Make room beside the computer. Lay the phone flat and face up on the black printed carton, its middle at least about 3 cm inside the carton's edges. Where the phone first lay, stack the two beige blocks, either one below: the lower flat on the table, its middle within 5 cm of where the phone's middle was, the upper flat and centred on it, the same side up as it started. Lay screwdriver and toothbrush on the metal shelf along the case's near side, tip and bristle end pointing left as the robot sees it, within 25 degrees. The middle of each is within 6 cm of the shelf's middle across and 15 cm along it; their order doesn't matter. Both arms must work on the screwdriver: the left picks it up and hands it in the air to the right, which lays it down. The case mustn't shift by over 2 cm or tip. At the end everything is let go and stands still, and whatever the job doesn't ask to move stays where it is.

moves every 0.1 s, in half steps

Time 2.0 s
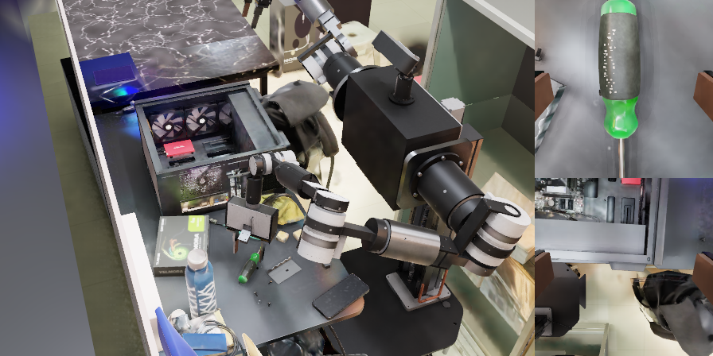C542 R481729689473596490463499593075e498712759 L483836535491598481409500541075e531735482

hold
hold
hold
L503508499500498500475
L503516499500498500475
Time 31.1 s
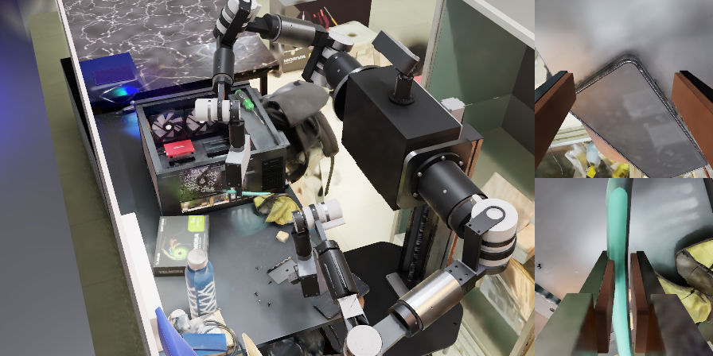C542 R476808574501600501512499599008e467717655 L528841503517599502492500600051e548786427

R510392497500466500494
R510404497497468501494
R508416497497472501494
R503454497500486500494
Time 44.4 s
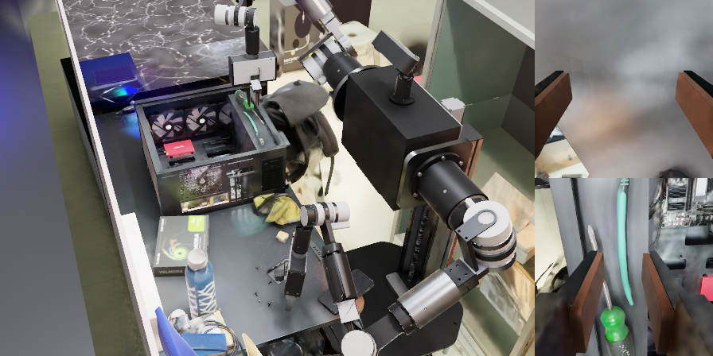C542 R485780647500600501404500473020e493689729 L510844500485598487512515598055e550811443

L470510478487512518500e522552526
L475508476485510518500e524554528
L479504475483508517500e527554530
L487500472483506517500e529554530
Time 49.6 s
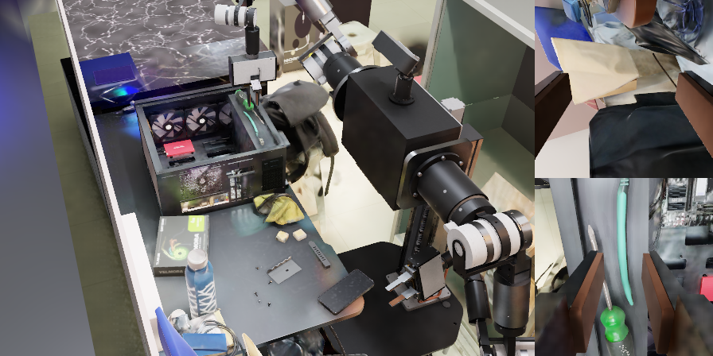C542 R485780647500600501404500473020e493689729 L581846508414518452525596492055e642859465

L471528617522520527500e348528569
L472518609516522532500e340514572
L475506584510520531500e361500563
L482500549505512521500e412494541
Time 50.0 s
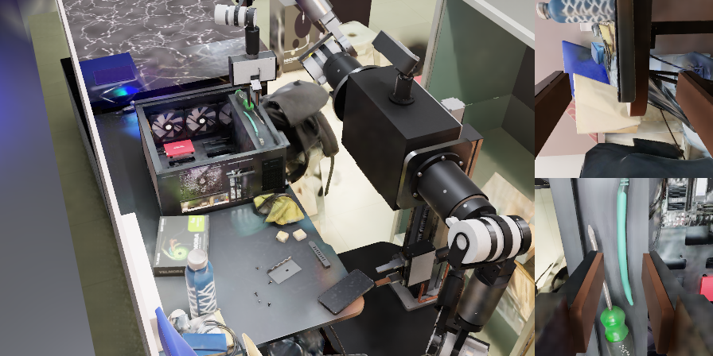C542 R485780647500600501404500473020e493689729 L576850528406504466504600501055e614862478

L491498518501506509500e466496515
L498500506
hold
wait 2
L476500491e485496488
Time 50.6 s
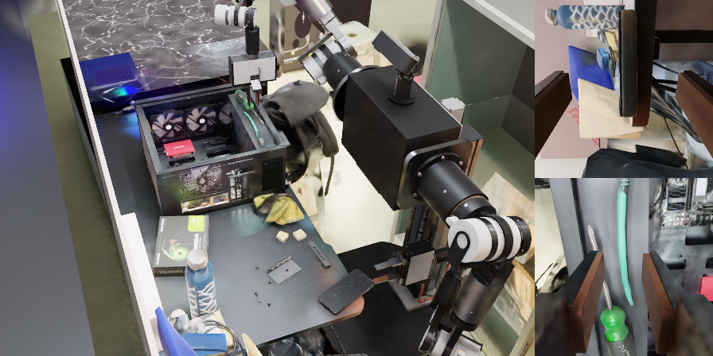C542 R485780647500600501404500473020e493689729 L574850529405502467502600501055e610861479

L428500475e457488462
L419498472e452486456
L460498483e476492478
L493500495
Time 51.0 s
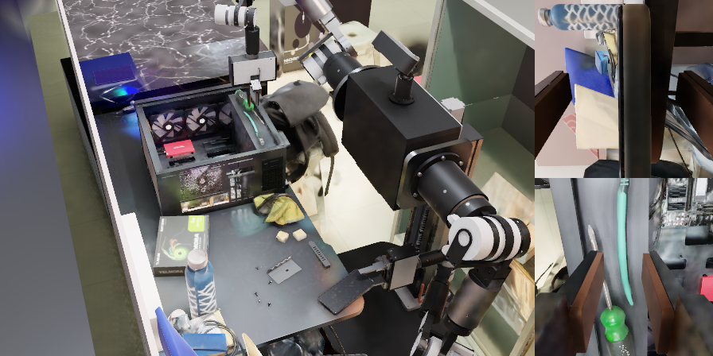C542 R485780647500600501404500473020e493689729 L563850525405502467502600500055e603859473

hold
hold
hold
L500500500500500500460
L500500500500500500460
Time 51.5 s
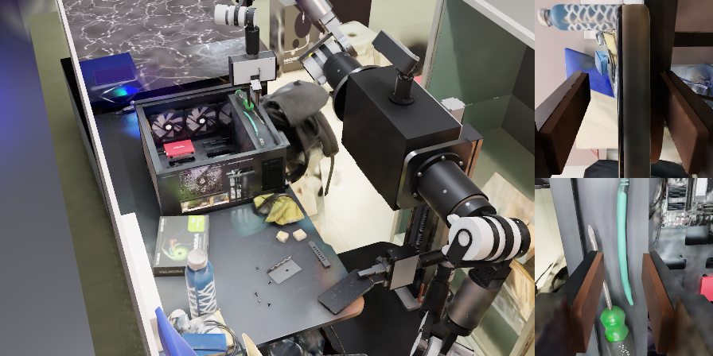C542 R485780647500600501404500473020e493689729 L563850525405502467502600500028e603859473

L500500500500500500465
L500500500500500500480
L500500500500500500489
L500500500500500500489
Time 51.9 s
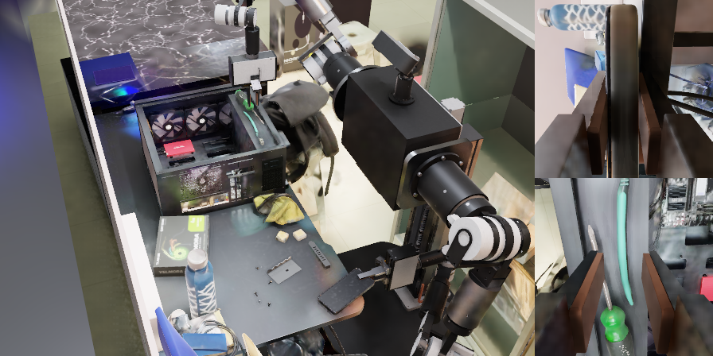C542 R485780647500600501404500473020e493689729 L563850525405502467502600500012e603859473

L500500500500500500489
L500490500
L500478500499500502490
L494468500498500506490
L487464500498500506490
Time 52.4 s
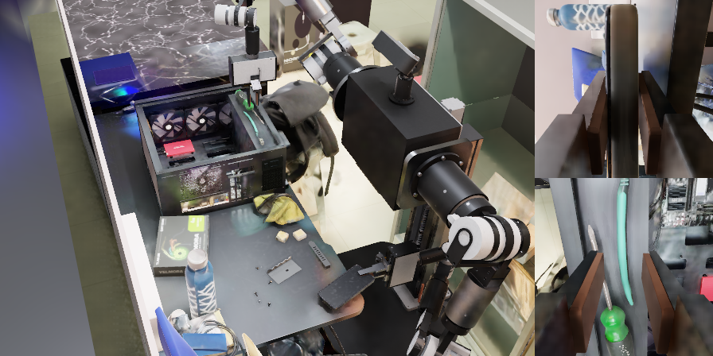C542 R485780647500600501404500473020e493689729 L562845525405499467499600500012e601859474

L478458502498500506490
L470452501499500508490
L466454500499500508490e477492500
L463458501498500506490e481492499
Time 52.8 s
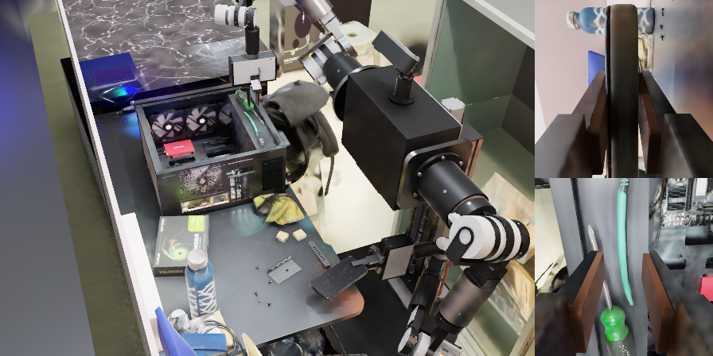C542 R485780647500600501404500473020e493689729 L556835525406494468494600499012e595857475

L481476499
L496494500
hold
hold
L491498501e491496501
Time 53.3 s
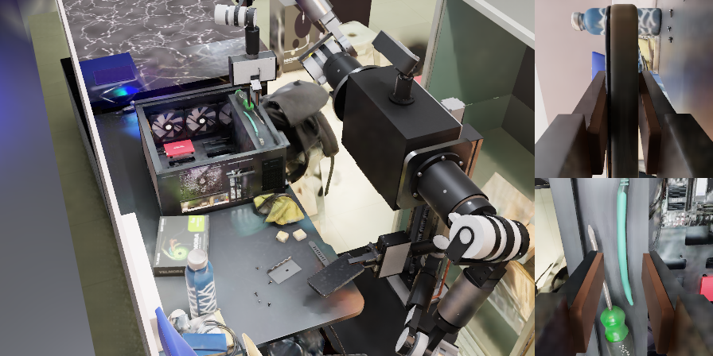C542 R485780647500600501404500473020e493689729 L554833525406494468494600498012e592856475

L465492508504504501490e465488502
L435484520507508503490e434472501
L410476530512510502490e409458504
L394466537514514503490e392442504
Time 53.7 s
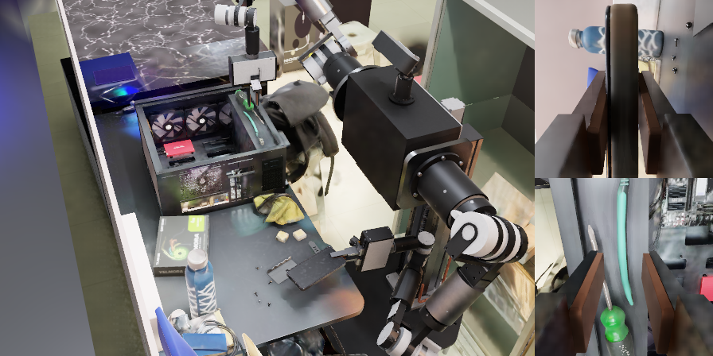C542 R485780647500600501404500473020e493689729 L539830531404495473493600506012e578849475

L388454543514516503490e381424504
L390446548515518501490e379410508
L402444551515518501490e387402511
L417444550513516500490e399398513
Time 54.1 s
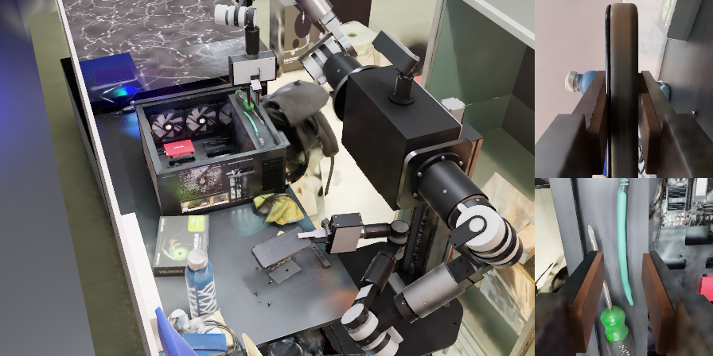C542 R485780647500600501404500473020e493689729 L517820541401497486495598518012e554831477

L432446549510516497490e415402515
L448454540508514497490e433412513
L465466530505510498490e453432512
L482478519e475460510
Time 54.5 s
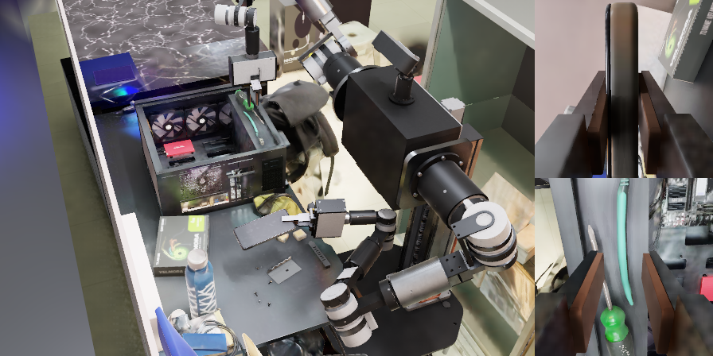C542 R485780647500600501404500473020e493689729 L507812549400500494499597523012e541815479

L493490506e492486505
hold
hold
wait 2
L495502509500502500490e496492500
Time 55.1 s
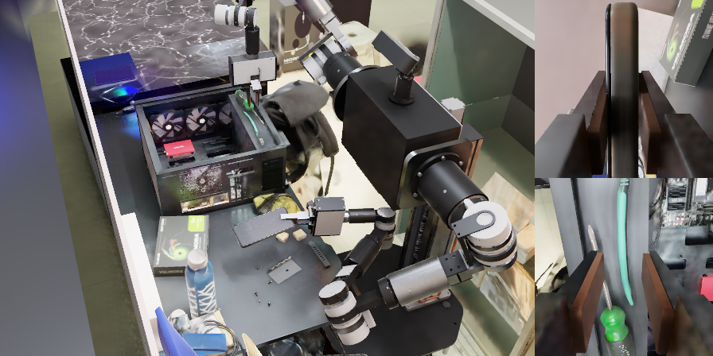C542 R485780647500600501404500473020e493689729 L506811549400500495499597523012e540812480

L477508528496510500490e484470498
L452516548489518500490e468438494
L432526556486522497490e457408495
L414538551484522492490e455386496
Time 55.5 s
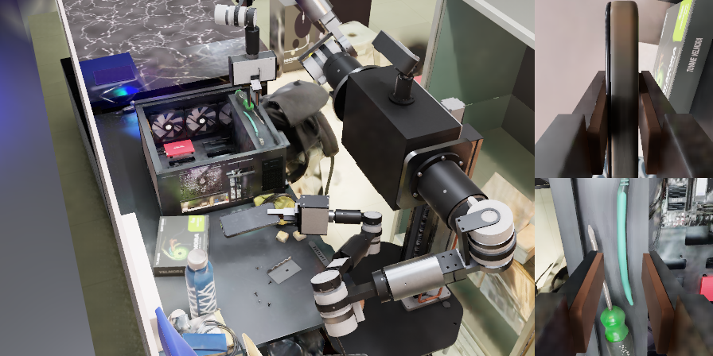C542 R485780647500600501404500473020e493689729 L495817560400504509505599515012e534797480

L397546534483518487490e458370499
L386544506487512484490e464358504
L382536479489502483490e476354508
L381522457492494482490e486362514
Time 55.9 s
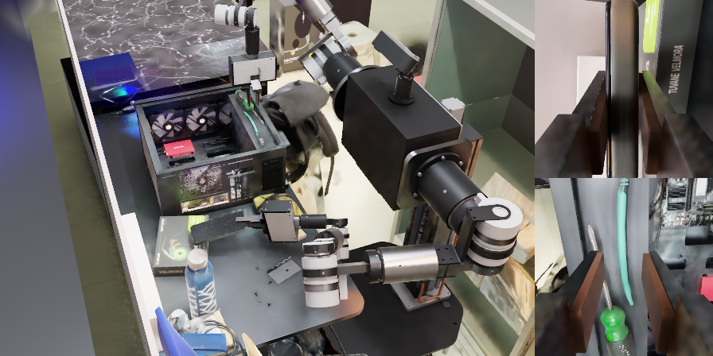C542 R485780647500600501404500473020e493689729 L471828560403519515520598506012e527769480

L390504446497490484490e497372514
L407488441502488488490e504392512
L431482450503488493490e507420511
L459484467501492496490e505452508
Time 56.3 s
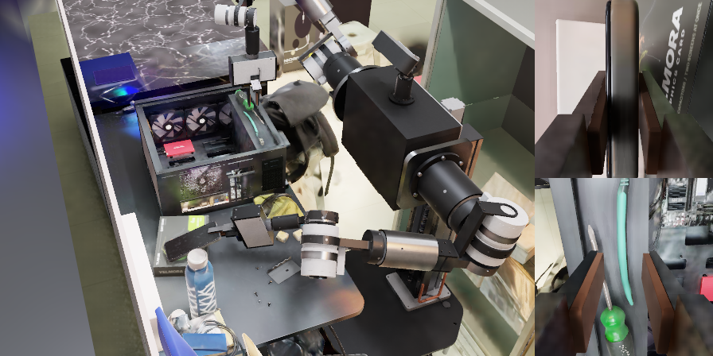C542 R485780647500600501404500473020e493689729 L454827550404528507528595509012e527749483

L485492488e503482503
L496498499
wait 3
L500502500
L500504500
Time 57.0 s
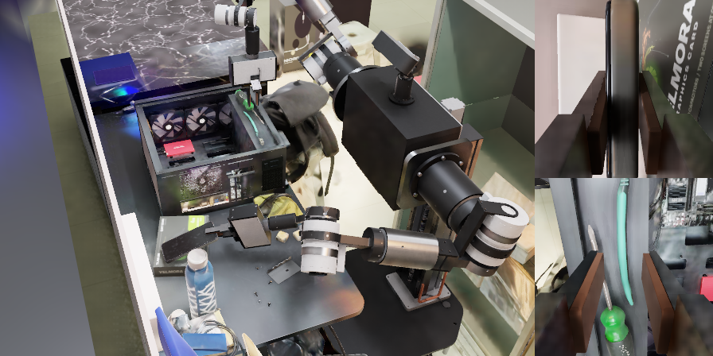C542 R485780647500600501404500473020e493689729 L452826549404528507529595510012e527748483

L500506500e496530477
L500506500e497538469
L501508498
L501504498
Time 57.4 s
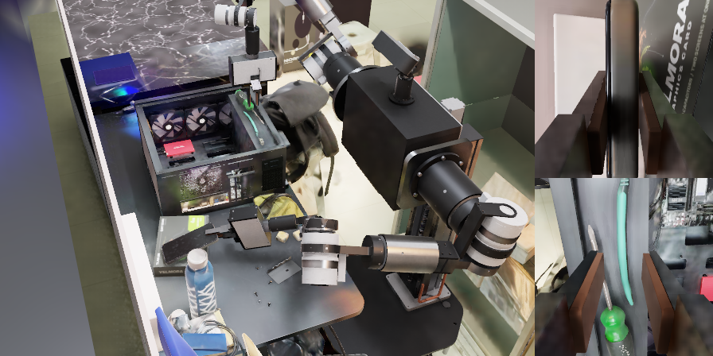C542 R485780647500600501404500473020e493689729 L452828549404528507529595510012e527753479

L500504500
L500506500e500534478
L500506500e499540474
L501508498
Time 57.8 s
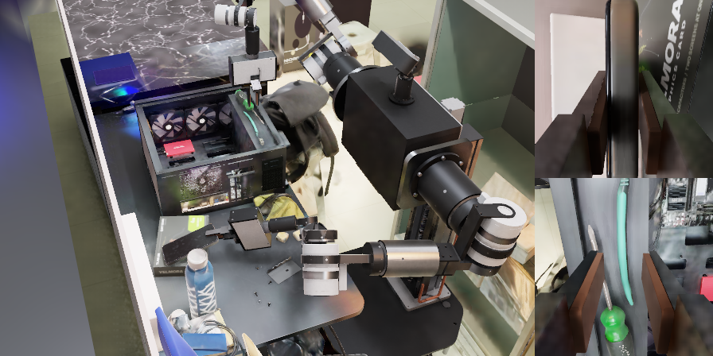C542 R485780647500600501404500473020e493689729 L453829549404528507529595510012e527757476

L500504500
L500504500
Le500520487
Le500518487
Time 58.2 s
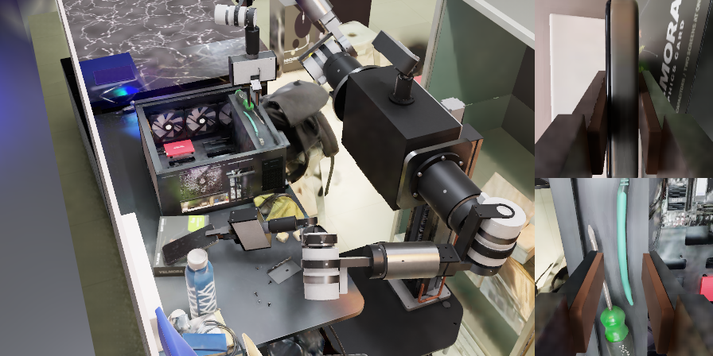C542 R485780647500600501404500473020e493689729 L453829549404528507528595509012e527759475

hold
hold
hold
hold
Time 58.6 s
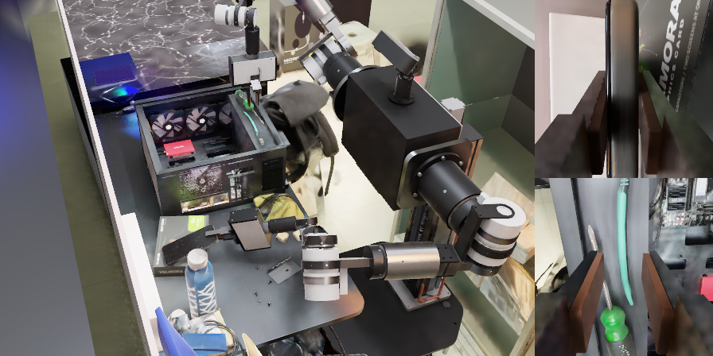C542 R485780647500600501404500473020e493689729 L452829549404528507528595510012e527760475

L500500500500500500540
L500500500500500500540
L500500500500500500540
L498500499500500500523
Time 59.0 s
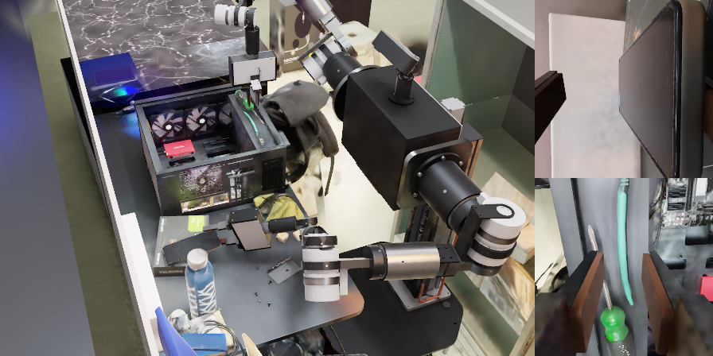C542 R485780647500600501404500473020e493689729 L452829549404528507528595510066e527760475

L498500499500500500512
hold
hold
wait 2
L500508500
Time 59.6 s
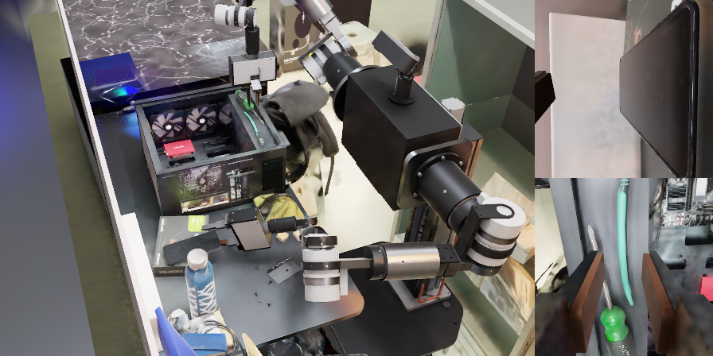C542 R485780647500600501404500473020e493689729 L452829549404528507528595510073e527761475

L500514500
L502520501
L502522501e501536492
L506520502e502540488
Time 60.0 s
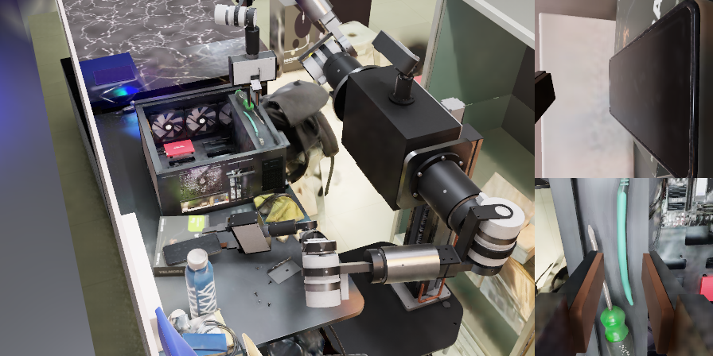C542 R485780647500600501404500473020e493689729 L453833549404528507528595510073e527765474

L512518502
L521510506
L526504510
L521502508
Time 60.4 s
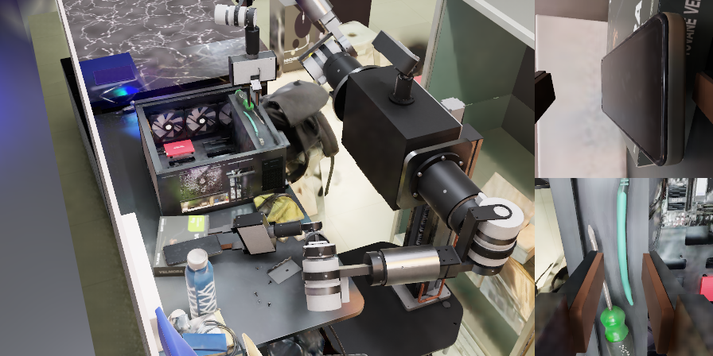C542 R485780647500600501404500473020e493689729 L457835550404528507528595509073e527768474

L519498507e504524491
L522492508e504528489
L521496506
L521472508
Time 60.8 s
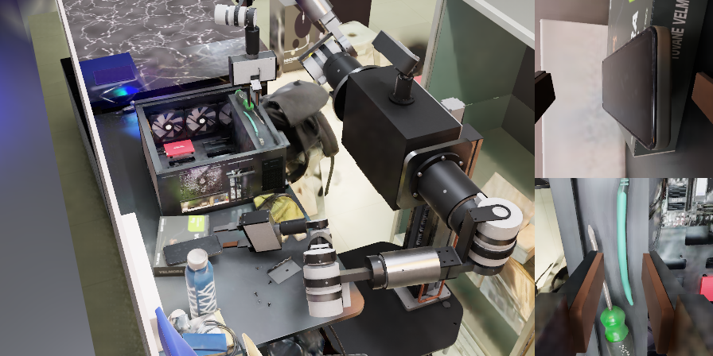C542 R485780647500600501404500473020e493689729 L461833552404528507528595510073e527771473

L522448508
L517436506e501480485
L513434505e503484482
L507464503
